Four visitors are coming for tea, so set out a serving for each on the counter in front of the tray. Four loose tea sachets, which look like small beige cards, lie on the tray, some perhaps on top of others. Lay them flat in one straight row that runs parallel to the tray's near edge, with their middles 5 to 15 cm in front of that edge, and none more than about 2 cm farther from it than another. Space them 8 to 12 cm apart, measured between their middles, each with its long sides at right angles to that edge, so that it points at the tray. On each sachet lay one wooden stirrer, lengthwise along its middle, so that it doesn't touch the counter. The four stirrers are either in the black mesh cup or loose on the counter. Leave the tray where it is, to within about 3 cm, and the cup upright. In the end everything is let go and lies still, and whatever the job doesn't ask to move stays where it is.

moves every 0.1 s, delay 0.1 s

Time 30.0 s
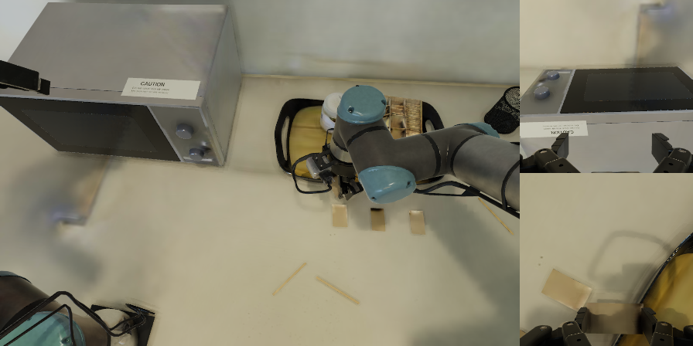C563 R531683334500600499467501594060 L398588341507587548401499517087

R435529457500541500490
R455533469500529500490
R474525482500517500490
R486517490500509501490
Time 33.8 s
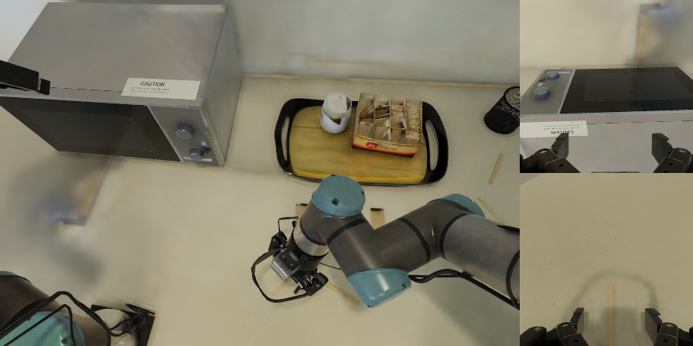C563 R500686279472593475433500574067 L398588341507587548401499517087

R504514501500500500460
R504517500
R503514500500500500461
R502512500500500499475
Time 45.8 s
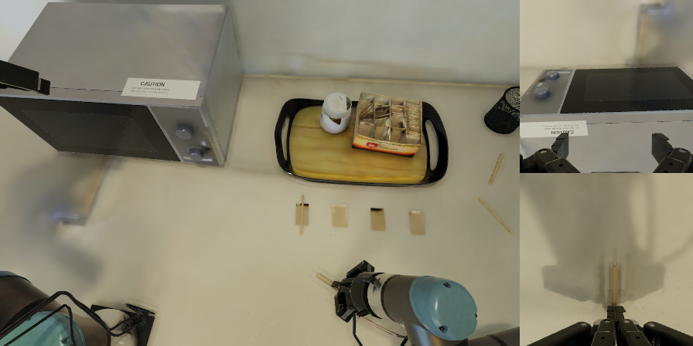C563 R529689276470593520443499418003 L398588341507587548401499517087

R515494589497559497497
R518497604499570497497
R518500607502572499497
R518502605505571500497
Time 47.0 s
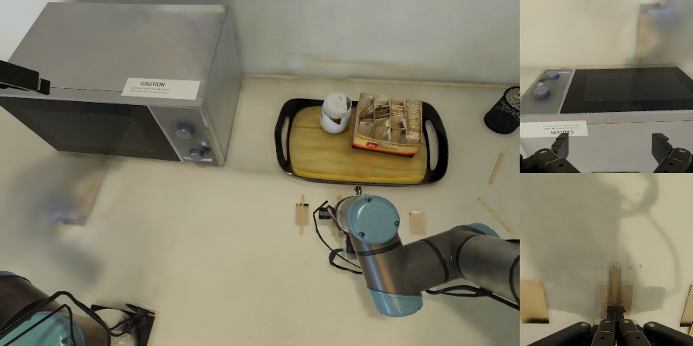C563 R537691320503593537400500507003 L398588341507587548401499517087

hold
hold
hold
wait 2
R500500500500500500514
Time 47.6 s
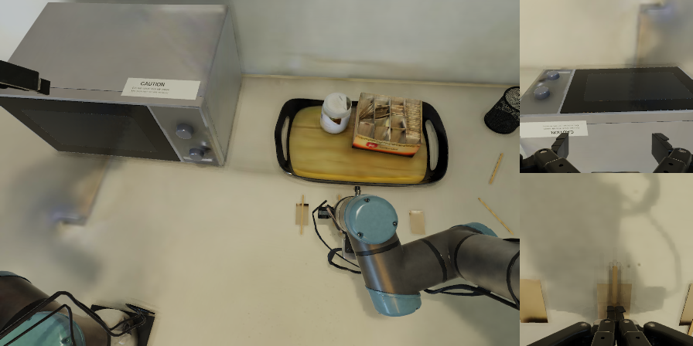C563 R536691321503593537400500507003 L398588341507587548401499517087

R501500500500500500511
R501500500500500500511
R501500500500500500511
R502494500
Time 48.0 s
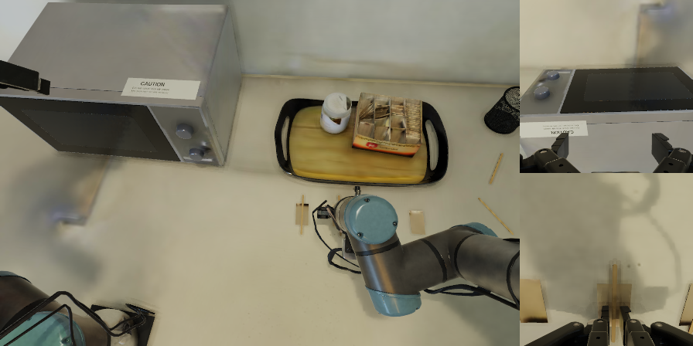C563 R536691321503593537400500507014 L398588341507587548401499517087

R504488500
R520468505499503500500
R536450509499506500500
R561447517499509500500
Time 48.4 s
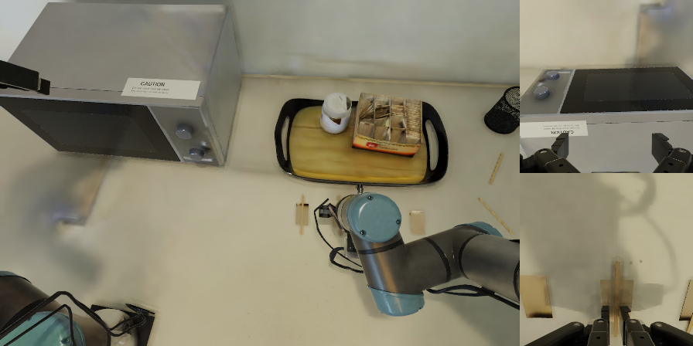C563 R538688321503593537400500508014 L398588341507587548401499517087

R582450522499512500500
R598464526499514501500
R608477528499516501500
R613488530499516501500
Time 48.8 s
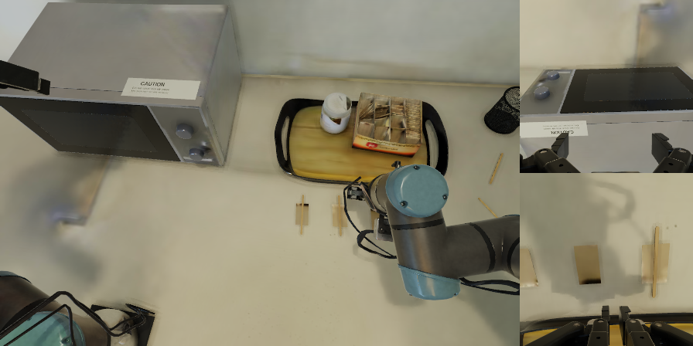C563 R555676326506593536401500517014 L398588341507587548401499517087

R616494530500517500500
R617497530500517500500
R617498530500517500500
R618499530500517500500
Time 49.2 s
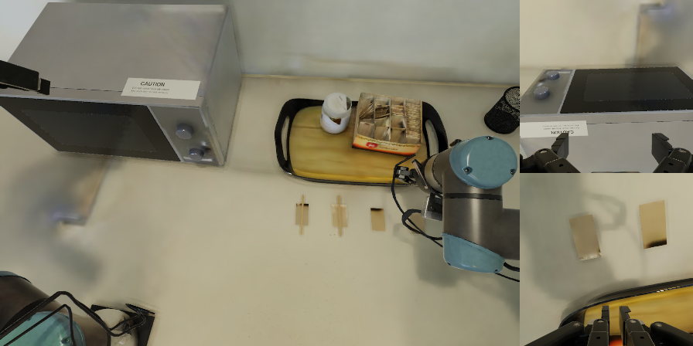C563 R583674334511593534405500530014 L398588341507587548401499517087

R618500531500517500500
R618504530500517500500
R618507530501517500500
R612524529501516499500
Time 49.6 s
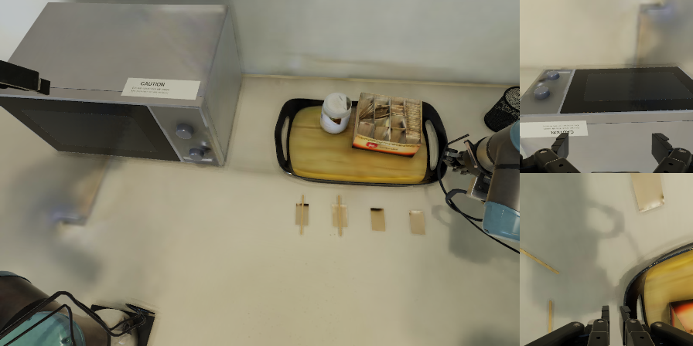C563 R614674343516593532411500545014 L398588341507587548401499517087

R606540527501515499500
R583542521501512499500
R562540515501509500500
R539528509500505500500
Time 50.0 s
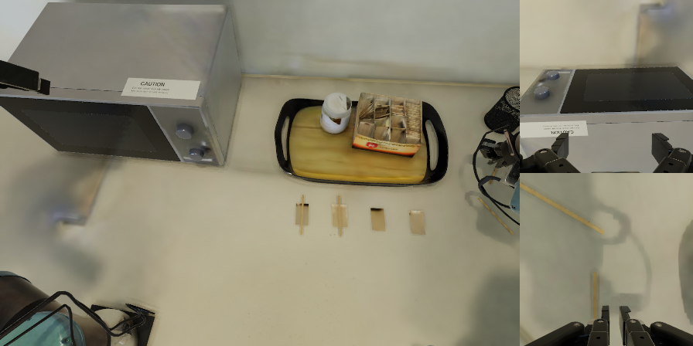C563 R636681349520593531416500554014 L398588341507587548401499517087

R522518505500503500500
R511510503
R505505502
R503503501
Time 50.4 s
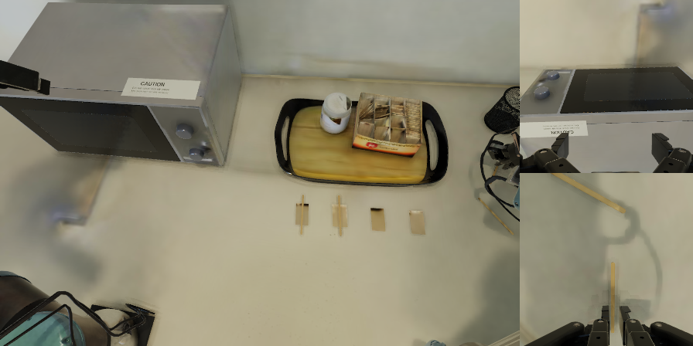C563 R643686350521593530418500557014 L398588341507587548401499517087

R502501501
hold
hold
hold
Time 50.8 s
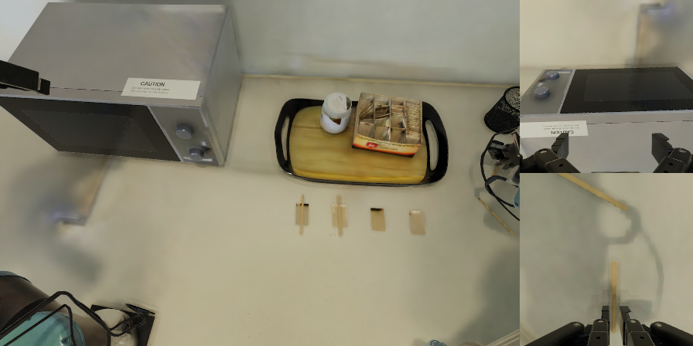C563 R643687351521593530418500557014 L398588341507587548401499517087

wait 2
R500504502500499500500
R501508504500497500500
R501513505500497500500
R501517504
R501515503
R500512502
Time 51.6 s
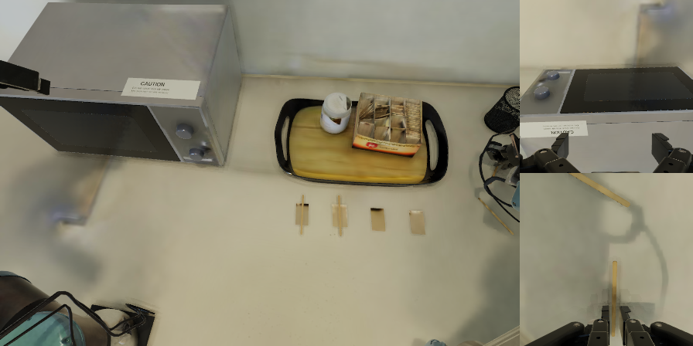C563 R644689351521593531417500556014 L398588341507587548401499517087

R500508501
R500506500
R500504500
R499503500
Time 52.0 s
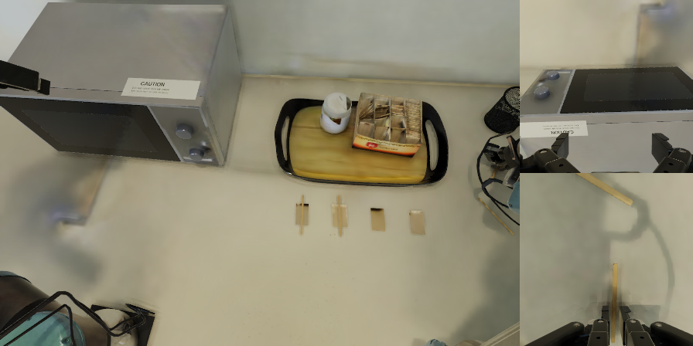C563 R644692352521593531417500555014 L398588341507587548401499517087

R499502500
hold
hold
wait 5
R499500499500500500486
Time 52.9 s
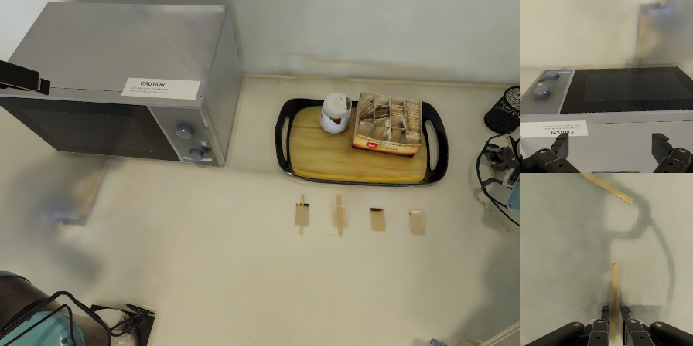C563 R644692352521593531417500555014 L398588341507587548401499517087

R499499499500499500486
R499499499500500500486
hold
R500493499
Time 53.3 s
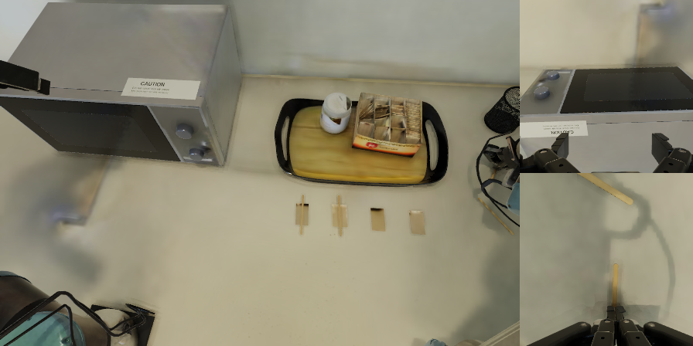C563 R644692352521593531416500555003 L398588341507587548401499517087

R500487499
R492469496500499500500
R484452494500497500497
R460453485500493500497
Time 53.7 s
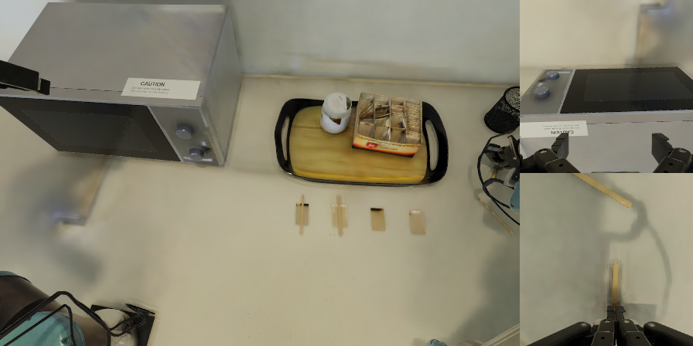C563 R643689351521593531416500555003 L398588341507587548401499517087

R437459476499490501497
R416472467499486501497
R403483462499484501497
R395491458499483500497
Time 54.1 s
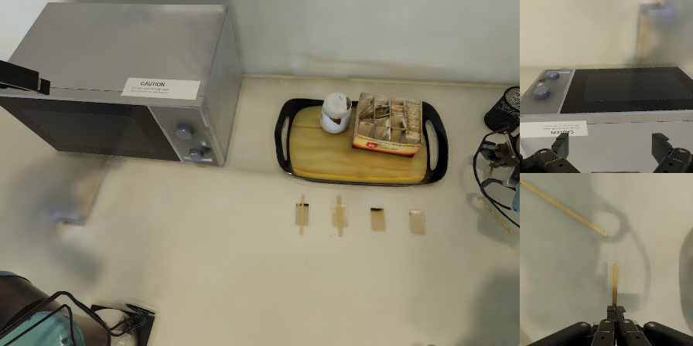C563 R630679346518593532413500549003 L398588341507587548401499517087

R391495456500482500497
R389497455500481500497
R388498454501481500497
R388502454501481500497
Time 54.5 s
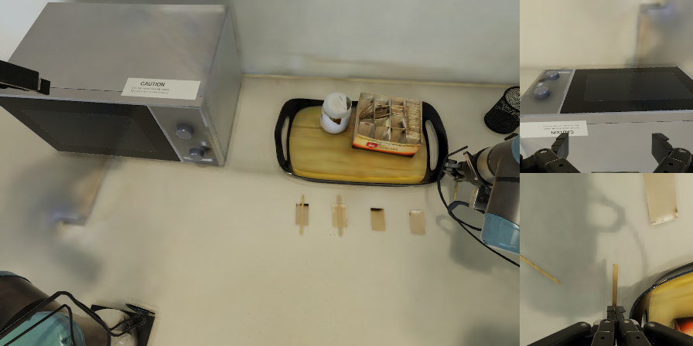C563 R604678336512593534406500535003 L398588341507587548401499517087

R388506454501481500497
R394522456501483500497
R399538459501484500497
R421540467501487499497
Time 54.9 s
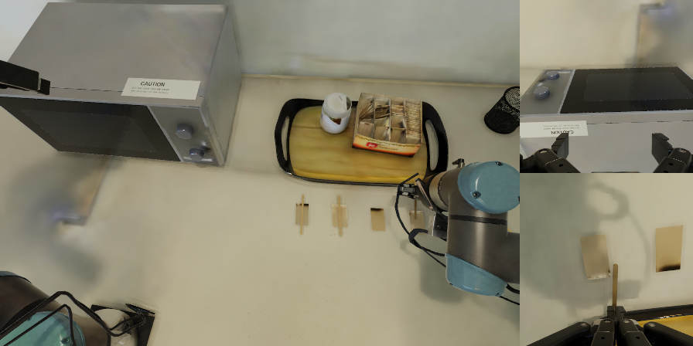C563 R577680325507593536402500520003 L398588341507587548401499517087

R442538475501490499497
R464527484501494499497
R480516491500497500497
R490509495
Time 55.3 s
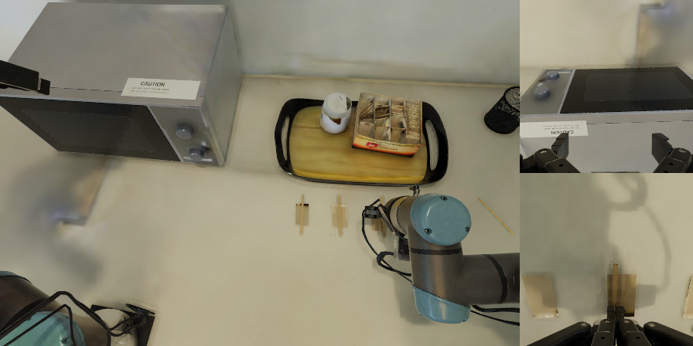C563 R561690318504593537401500510003 L398588341507587548401499517087

R495504498
R498501499
hold
hold
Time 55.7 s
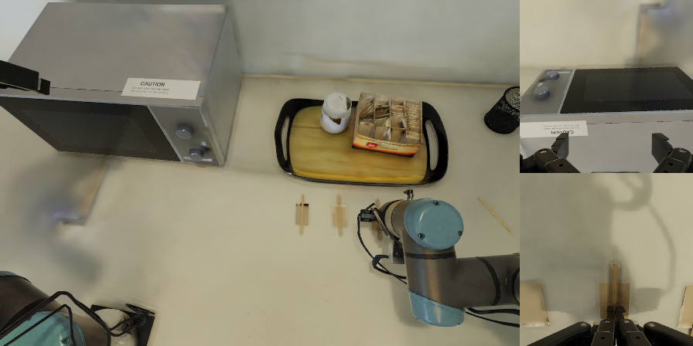C563 R560691318504593537401500510003 L398588341507587548401499517087

hold
R500499500500499500514
R500499500500499500511
R500499501501499500511
R500499500501500500511
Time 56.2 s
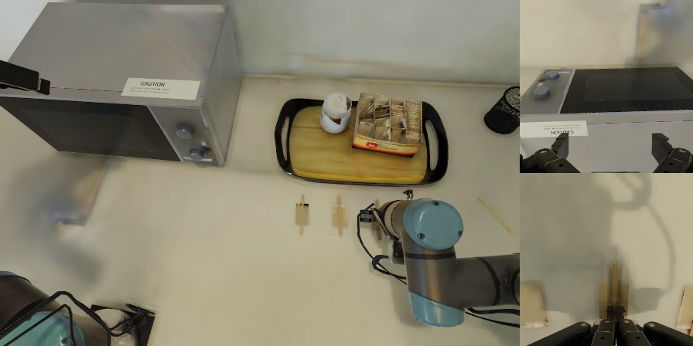C563 R560691318503593537400500510009 L398588341507587548401499517087

R501494500
R501488500
R512487500496498498500
R523487499493496497500
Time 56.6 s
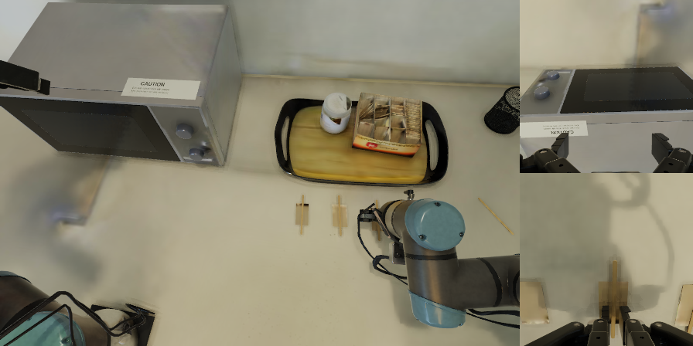C563 R560689318503593537400500509014 L398588341507587548401499517087

R548490499486491494500
R569494498479486492500
R587497497474482491500
R600498495469479491500
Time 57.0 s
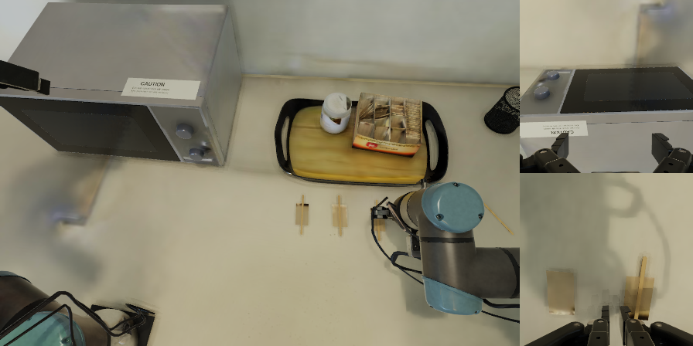C563 R570687318506596528400505503014 L398588341507587548401499517087

R607498494467478492500
R611498494466477493500
R613499493465476495500
R614499493464476496500
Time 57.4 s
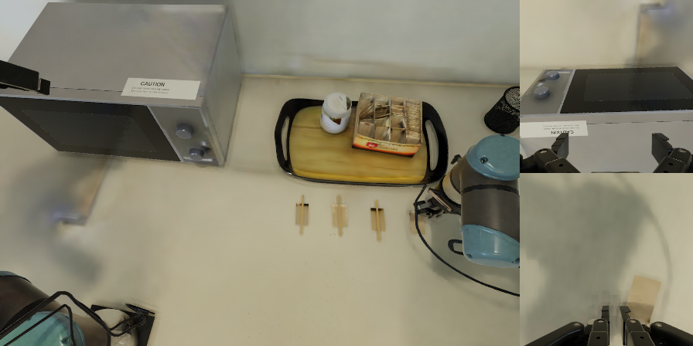C563 R595687317511599503402511483014 L398588341507587548401499517087

R607499493466477498500
R600499494468479499500
R577499495475484500500
R557499496481489501500
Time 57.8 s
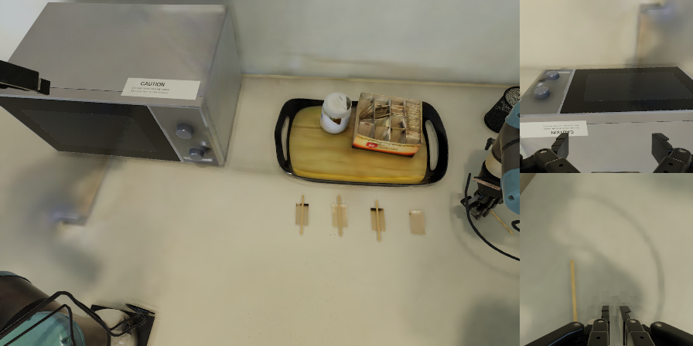C563 R623687316516596475409505460014 L398588341507587548401499517087

R535500498488493501500
R520500499493496501500
R510501500496498500500
R505501500
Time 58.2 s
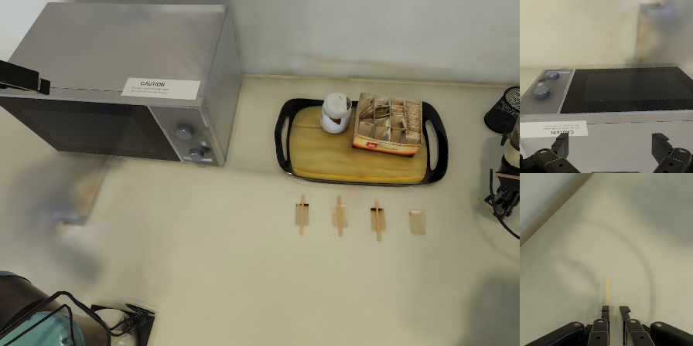C563 R631686315517593468411500454014 L398588341507587548401499517087

R503501500
hold
hold
hold
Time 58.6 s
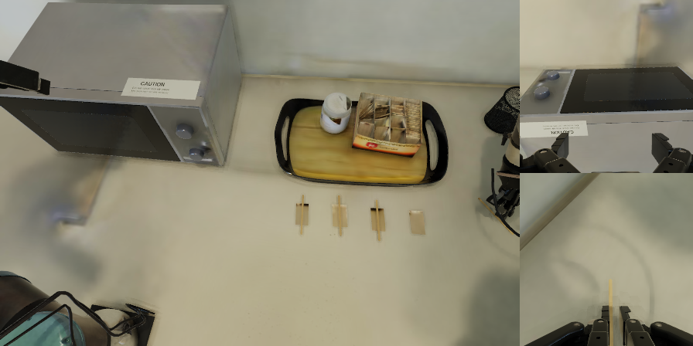C563 R632687315517593466411500454014 L398588341507587548401499517087

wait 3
R500504501
R501509501
R501514502
R501517501
R500516500
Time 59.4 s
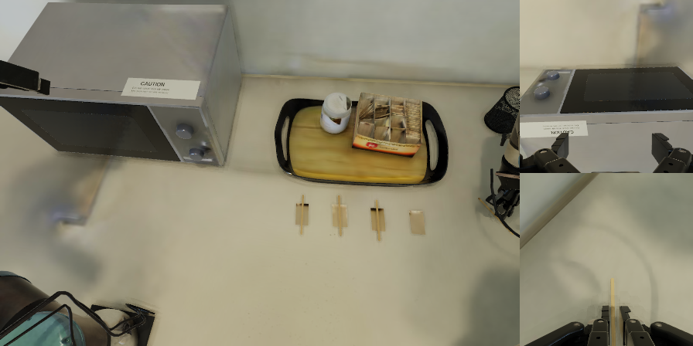C563 R632688316517593466411500454014 L398588341507587548401499517087

R500512500
R500508499
R500505499
R500503499
